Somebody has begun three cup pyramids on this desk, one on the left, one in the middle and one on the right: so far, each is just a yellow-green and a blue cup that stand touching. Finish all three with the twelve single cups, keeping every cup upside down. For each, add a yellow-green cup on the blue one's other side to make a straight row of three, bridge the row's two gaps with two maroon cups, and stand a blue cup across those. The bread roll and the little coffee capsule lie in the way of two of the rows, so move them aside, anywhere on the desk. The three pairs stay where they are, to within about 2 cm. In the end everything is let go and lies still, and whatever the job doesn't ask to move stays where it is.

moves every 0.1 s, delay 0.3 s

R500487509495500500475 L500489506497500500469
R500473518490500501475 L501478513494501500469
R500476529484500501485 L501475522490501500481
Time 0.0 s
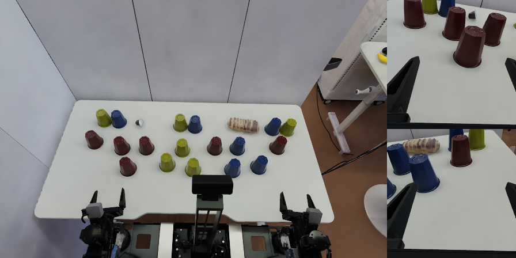C556 R600711318506506600599511493092 L428713321493510599599489508092

R498489537480500501500 L501479528487500500500
R497506540477499501500 L501490531486500501500
R499515539476500500500 L499497532486499501500
R501519532480503499500 L502508530485501500500
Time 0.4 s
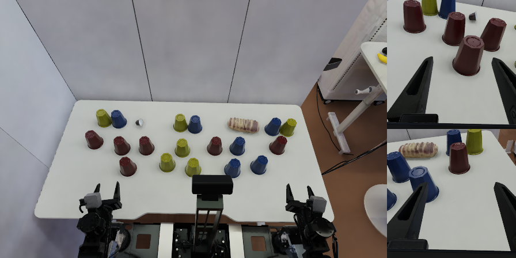C556 R600702326507518598599509492072 L429706328494521598599490508067

R491520526483499500500 L504512529485502500500
R472515518488492500500 L502513528487502501500
R463509513492491499500 L504511529490504501500
R453507509494486498500 L505508530491504502500
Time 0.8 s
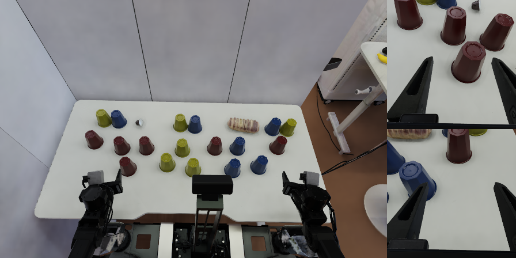C556 R598708338508543590599506488072 L429708340494541591599492510067

R450506507494484498500 L505506531492505502500
R453506506495486498500 L507504532493506502500
R455505506495488498500 L506505531493506502500
R456506506495488498500 L506505531493506502500
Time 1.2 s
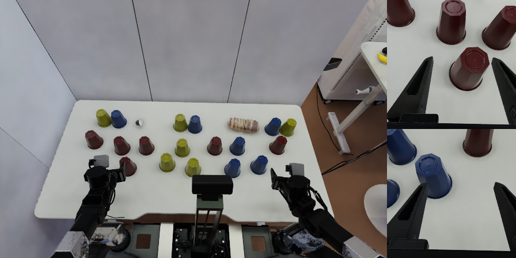C556 R587709341501548587600504497072 L430710350497550587600495507067

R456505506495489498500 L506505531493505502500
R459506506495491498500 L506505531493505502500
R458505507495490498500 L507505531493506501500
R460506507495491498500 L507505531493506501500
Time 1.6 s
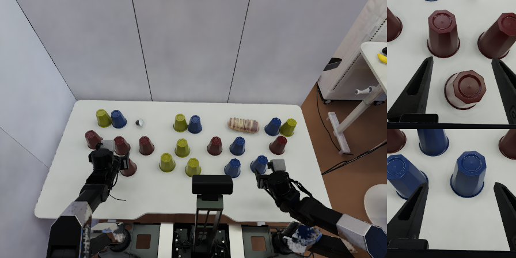C556 R570711344489554584599501512072 L432712363501558581600498500067

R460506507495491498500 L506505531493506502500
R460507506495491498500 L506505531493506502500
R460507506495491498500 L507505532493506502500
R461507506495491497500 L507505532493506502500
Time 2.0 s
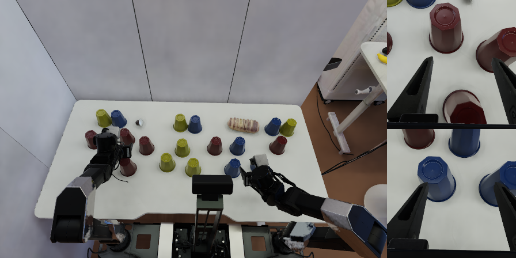C556 R556712346481558579597500524072 L434714375506566575600499493067

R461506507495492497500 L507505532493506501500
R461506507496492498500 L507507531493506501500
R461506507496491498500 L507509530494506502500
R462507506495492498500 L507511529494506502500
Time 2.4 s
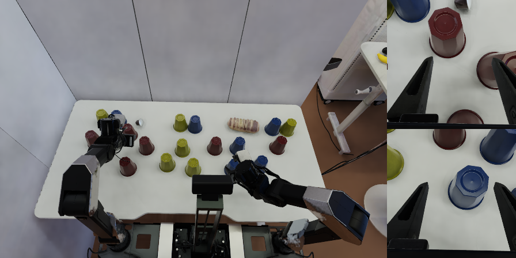C556 R541713348474563573594499535072 L435716387509573567599500486067

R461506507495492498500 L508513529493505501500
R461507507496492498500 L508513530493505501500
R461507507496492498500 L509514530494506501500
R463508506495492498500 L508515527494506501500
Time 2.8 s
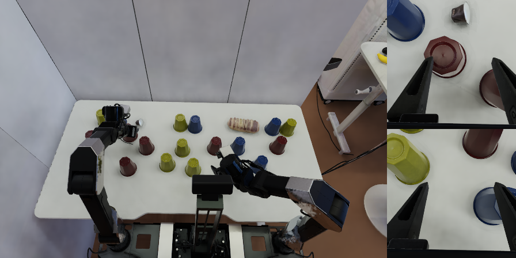C556 R529714350468567567590499544072 L436719396511579561598501482067

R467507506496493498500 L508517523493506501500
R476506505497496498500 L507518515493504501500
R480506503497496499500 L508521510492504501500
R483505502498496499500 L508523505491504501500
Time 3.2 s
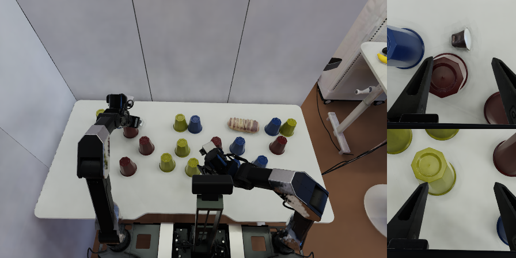C556 R515716353463572559584499554072 L438720409513581557597502475067

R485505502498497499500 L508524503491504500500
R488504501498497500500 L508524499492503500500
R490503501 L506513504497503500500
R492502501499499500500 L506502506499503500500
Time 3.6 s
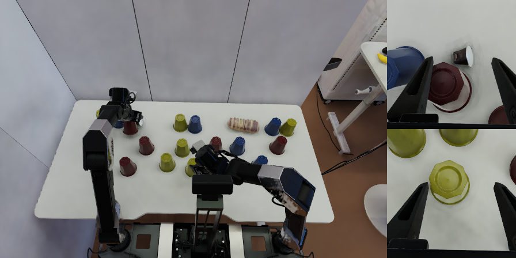C556 R509718353461574555581499559072 L439727411514586549596500472067

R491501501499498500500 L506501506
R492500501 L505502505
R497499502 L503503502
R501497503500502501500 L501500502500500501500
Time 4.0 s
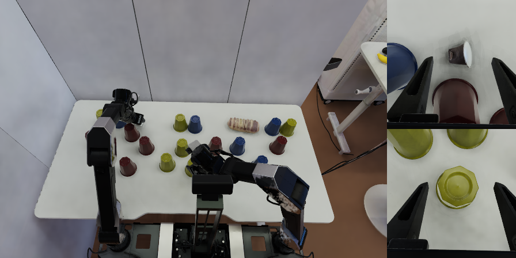C556 R506719353460575553579499561072 L440728413515587548596500471067

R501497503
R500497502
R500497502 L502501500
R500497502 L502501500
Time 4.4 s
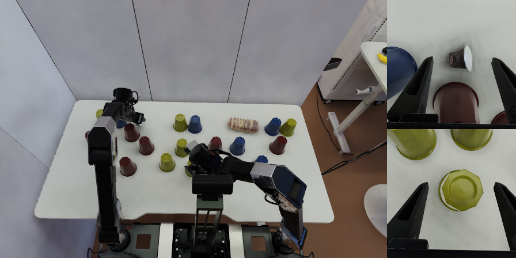C556 R505719353460575552579499561072 L440728414514587548596500471067

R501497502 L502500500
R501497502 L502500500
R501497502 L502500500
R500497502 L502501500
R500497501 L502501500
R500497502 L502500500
